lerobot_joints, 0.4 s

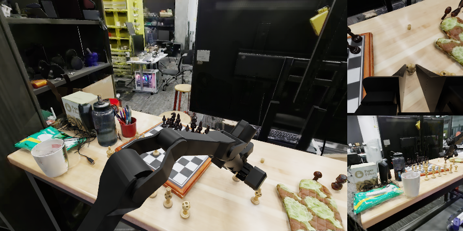R joints -29 130 103 -23 0 0, 513 -287 68, 56 -31 -77, -49 -87 0, 17. Camera 13 -218 524, 82 31 -48, 38 -93 4
{"j1.pos": -29.2, "j2.pos": 129.8, "j3.pos": 102.7, "j4.pos": -23.0, "j5.pos": 0.0, "j6.pos": -0.1, "grip.pos": 20}

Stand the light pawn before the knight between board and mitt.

{"j1.pos": -30.1, "j2.pos": 132.7, "j3.pos": 102.4, "j4.pos": -19.5, "j5.pos": 0.0, "j6.pos": -0.1, "grip.pos": 0}
